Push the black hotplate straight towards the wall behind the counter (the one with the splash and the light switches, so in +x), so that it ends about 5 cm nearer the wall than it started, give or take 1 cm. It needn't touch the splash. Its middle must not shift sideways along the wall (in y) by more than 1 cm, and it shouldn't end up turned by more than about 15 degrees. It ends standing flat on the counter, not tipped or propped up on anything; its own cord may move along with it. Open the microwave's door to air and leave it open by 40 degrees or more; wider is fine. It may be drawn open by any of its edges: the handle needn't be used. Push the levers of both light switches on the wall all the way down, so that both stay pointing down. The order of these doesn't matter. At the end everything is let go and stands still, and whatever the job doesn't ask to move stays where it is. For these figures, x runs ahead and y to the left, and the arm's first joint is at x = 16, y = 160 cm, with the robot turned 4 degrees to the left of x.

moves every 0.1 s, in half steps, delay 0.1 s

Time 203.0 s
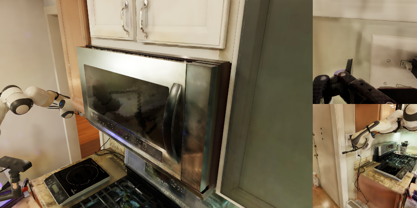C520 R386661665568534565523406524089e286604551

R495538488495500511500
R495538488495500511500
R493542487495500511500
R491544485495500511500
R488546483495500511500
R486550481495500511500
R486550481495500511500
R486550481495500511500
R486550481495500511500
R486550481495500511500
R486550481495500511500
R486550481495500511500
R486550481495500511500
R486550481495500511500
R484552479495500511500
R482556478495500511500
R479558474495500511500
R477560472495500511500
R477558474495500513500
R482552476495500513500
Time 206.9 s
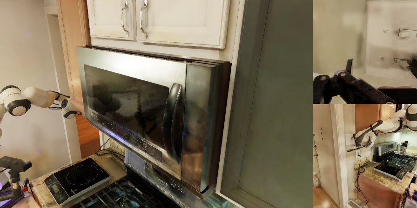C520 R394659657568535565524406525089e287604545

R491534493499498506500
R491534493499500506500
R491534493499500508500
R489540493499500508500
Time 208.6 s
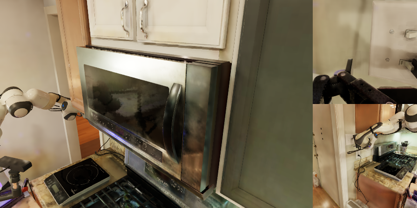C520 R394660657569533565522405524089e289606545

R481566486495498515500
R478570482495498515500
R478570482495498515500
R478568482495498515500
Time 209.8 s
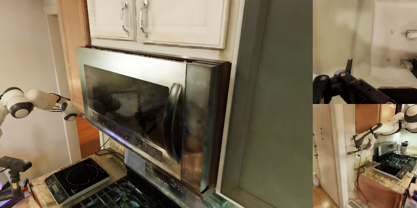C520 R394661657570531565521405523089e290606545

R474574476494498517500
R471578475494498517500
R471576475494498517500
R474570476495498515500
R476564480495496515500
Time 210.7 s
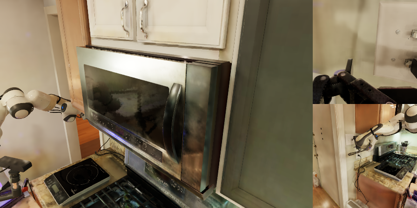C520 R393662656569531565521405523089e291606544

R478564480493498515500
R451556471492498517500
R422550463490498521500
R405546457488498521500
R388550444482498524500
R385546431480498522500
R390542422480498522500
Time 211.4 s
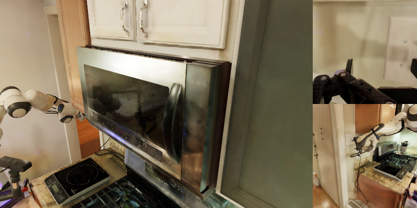C520 R384666655566536566525407525089e288603541

R401558413478498522500
R413578408476496520500
R421594407474496521500
R436586422478496518500
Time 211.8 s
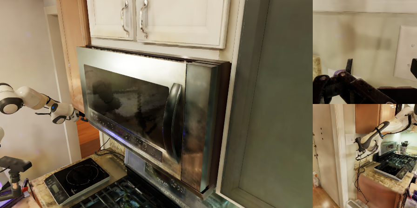C520 R373670649562543566529410532089e281597536

R440588421478496518500
R440588419477494516500
R435594412477492516500
R444584419479494516500
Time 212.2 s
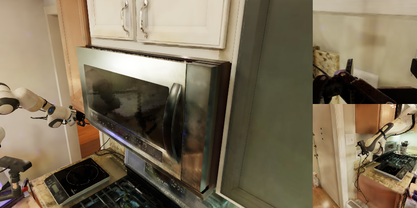C520 R367679642557549566531413539089e279596531

R445582409477492514500
R446582403477488514500
R444584393475486512500
R450580402477490512500
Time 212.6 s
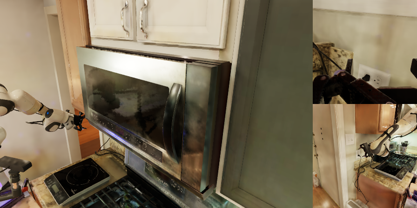C520 R362685634552554566529416546089e278595525

R450580400477488512500
R446582401477482510500
R444584393475478510500
R449578404481482510500
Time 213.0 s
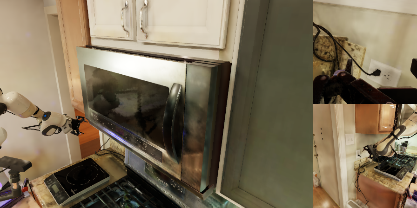C520 R359690622548560564525420555089e275594516

R446576403483482512500
R443574403483478512500
R438576397481476512500
R441570411483480512500
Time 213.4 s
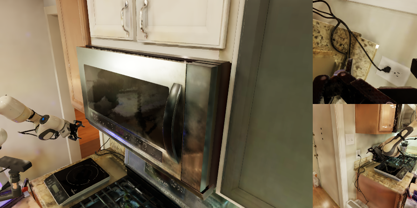C520 R358694610544564563518425564089e272596506

R437568410485478511500
R433568410485476511500
R428570402483474512500
R432564418485478511500
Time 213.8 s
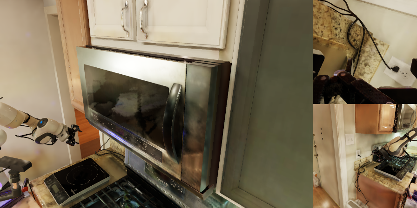C520 R357698598539568562509430571089e267599494

R430562416487478511500
R426562417485476511500
R423566409483472514500
R424560425487478513500
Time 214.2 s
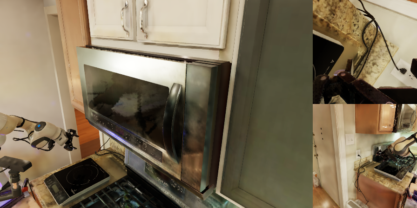C520 R355702585535571561499436576089e261603483

R424556425489476513500
R424556425489474513500
R420558417485472511500e428540439
R427550431489478513500e435532452
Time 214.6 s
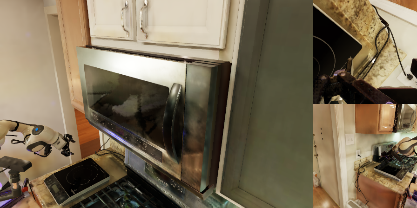C520 R353706572530575559489441580089e253609474

R429548428487478511500
R429550426485474511500
R428554418483472512500
R431548432487476513500
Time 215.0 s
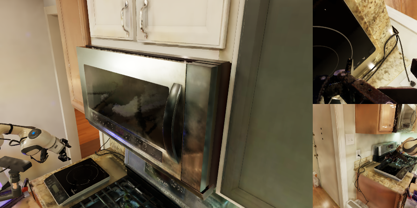C520 R351708560527578557479447582089e245613468

R431548432489476513500
R429548430487474513500
R426550423485472511500
R430546438489478513500
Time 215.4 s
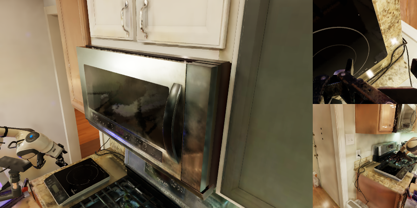C520 R349711548522581554468454583089e239616464

R428546437489478513500
R427546435487476513500
R426550425485472511500
R430546440489476513500
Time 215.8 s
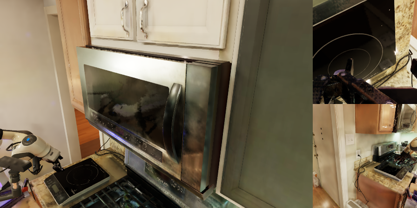C520 R347713535519584550458461582089e233618462

R430546438489476513500
R428548437489476513500
R427552429487472511500
R428548445489478513500
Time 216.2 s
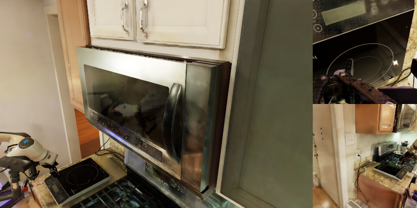C520 R346715523516588546448468579089e229620462

R428550443489478511500
R428552441489476511500
R425556431487474509500
R429550451491480513500
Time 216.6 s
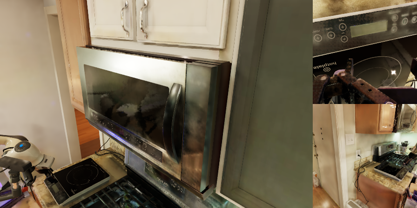C520 R344718511514590540438476575089e225621461

R428562457493482507500
R426574461492482501500
R424582463492482497500
R425594491497490490500
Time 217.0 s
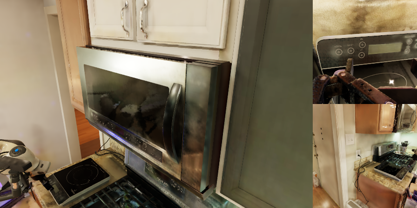C520 R341724499515593535430485570089e222622461

R426598521503498486500
R424596547507502485500
R427574555509502493500
R433560557510504497500
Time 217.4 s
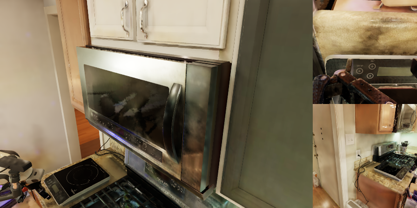C520 R338735494526591532427497569089e218626460

R439550552510504497500
R442550550508506499500
R440548550508506501500
R440544550509508505500
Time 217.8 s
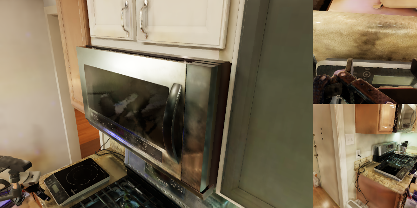C520 R337740497533588533427502569089e215629459

R444540550509508505500
R446538547509506507500
R448540547509506507500
R448540545509506507500
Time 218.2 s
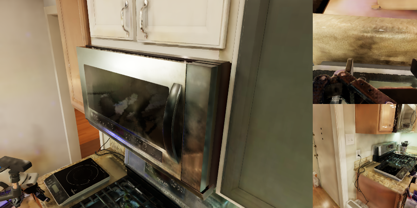C520 R335743498538587533429505570089e215631458

R452534545509506509500
R454530543509506511500
R456524540507504513500
R455522538507504513500
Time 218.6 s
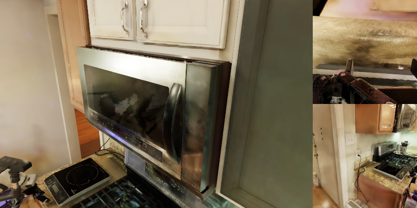C520 R335745499540585533429506570089e214632458

R455522538507504513500
R455522536507504513500
R459520532505502512500
R468514521503502510500
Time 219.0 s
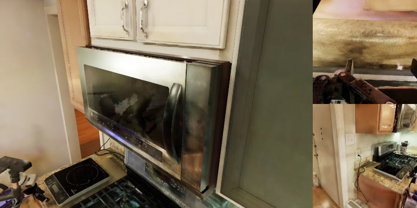C520 R332746502539585535430503571089e214633458

R479508508499502508500
R488504497
R493500491
R495498488
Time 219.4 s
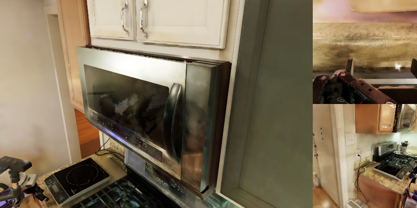C520 R329748505536586536431499572089e214633457

R497498490
R497496490
R499496490
R497498492
